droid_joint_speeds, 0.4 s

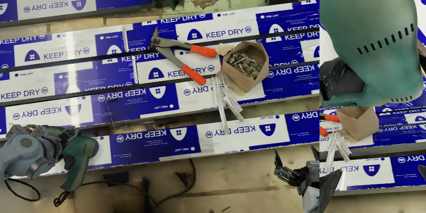R joints -119 55 44 114 31 -4 -9, 306 -340 231, 80 19 -57, 22 -97 0, 101. L joints 64 -17 23 -110 -143 -10 -33, 253 300 109, 23 -15 -96, 82 -51 27, 89. Camera 136 12 1331, 21 3 -98, 12 -99 0

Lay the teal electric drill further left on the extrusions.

[0.00, 0.00, 0.00, 0.00, 0.00, 0.00, 0.00, 0.00, 0.00, 0.00, 0.00, 0.00, 0.00, 0.00, 0.00, 0.28]
